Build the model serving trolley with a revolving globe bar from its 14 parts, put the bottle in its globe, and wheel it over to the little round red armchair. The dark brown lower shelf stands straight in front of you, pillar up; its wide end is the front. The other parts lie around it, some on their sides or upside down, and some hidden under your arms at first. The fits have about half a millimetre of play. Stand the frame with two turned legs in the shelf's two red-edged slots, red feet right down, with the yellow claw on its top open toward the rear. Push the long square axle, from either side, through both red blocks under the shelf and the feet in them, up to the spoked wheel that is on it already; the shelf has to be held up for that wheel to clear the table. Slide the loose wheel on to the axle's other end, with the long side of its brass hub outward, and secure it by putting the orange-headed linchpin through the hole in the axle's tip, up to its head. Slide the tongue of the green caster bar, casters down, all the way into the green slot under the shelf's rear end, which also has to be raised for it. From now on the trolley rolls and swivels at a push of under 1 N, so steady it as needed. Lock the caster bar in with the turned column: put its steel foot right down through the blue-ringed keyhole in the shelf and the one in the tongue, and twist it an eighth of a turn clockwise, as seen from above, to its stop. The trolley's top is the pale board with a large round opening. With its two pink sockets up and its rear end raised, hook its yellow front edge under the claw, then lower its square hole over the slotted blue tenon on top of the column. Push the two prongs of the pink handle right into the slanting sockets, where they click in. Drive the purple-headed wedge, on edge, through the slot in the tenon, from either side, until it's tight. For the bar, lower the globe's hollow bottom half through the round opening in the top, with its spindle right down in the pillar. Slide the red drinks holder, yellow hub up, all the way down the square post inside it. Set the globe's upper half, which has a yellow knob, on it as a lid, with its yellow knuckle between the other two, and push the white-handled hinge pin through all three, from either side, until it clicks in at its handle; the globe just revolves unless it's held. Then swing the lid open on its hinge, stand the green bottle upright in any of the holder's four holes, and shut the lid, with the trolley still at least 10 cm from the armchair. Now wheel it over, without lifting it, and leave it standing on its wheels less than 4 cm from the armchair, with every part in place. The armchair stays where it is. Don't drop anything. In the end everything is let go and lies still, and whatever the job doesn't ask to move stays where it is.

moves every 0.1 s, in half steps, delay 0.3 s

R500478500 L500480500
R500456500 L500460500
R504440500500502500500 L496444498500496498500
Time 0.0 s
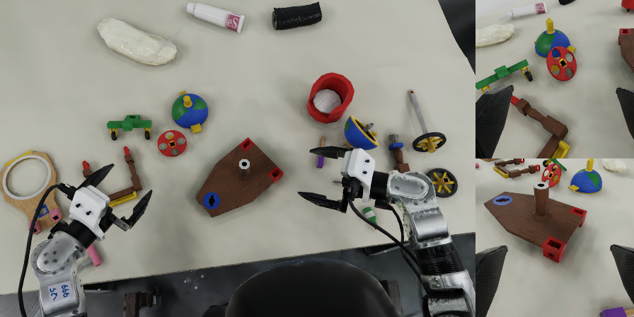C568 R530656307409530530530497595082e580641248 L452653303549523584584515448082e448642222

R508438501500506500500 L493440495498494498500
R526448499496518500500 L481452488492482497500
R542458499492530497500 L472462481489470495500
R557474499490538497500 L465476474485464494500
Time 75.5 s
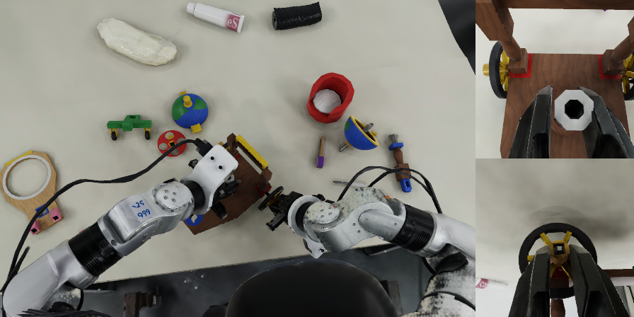C568 R516665296461582541426499433014e577628269 L500655305557565551567499426020e441616253

hold
hold
hold
hold
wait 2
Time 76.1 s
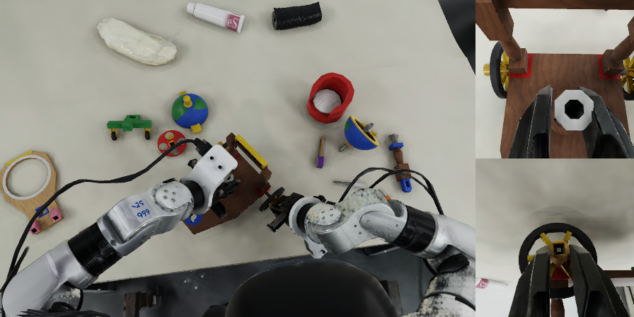C568 R517665296461582541426499433014e577628268 L499655305557565551567500426020e441616253

R502500500500494500490
R502498502500490500490
R502498504502488500490
R500498504502490500490
R502498504502494500490
R502498500
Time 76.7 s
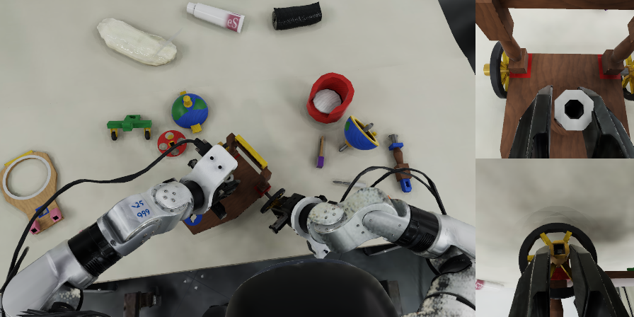C568 R517665295460583539429498430014e578628268 L499655305557565551567499426020e441616253

R502498498
R504500496
R507500493502496498490
R507500493
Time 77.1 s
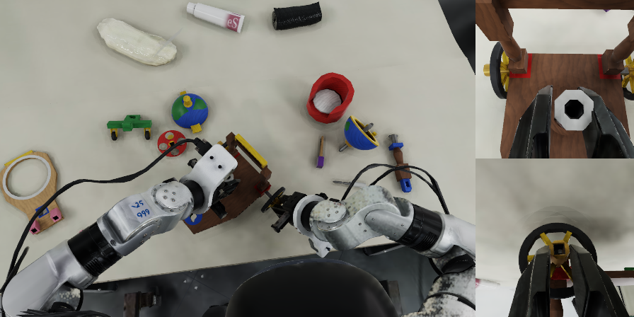C568 R517664295458582538430498428014e579627268 L500655305557564551567500426020e441616253

R504500496
R502502498 L496502504
L496502504
L496502504
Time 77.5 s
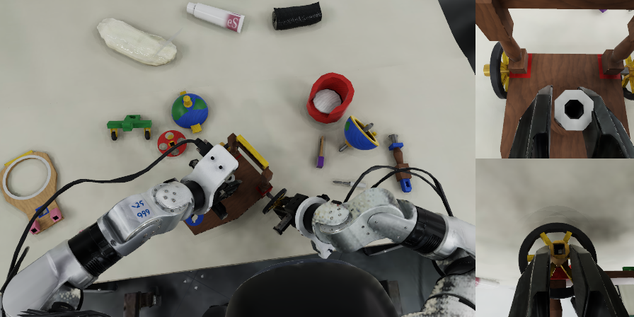C568 R518664295458582539431499428014e580627267 L500655305558564550566499425020e441616253

hold
hold
hold
hold
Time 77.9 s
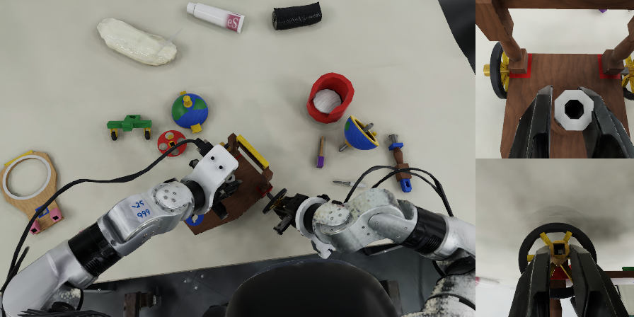C568 R518664295458582539431499427014e580627267 L500655305558564550566499425020e441616253

hold
R502502496
R502502496
R502500496498502500490
R502500496
R503500494
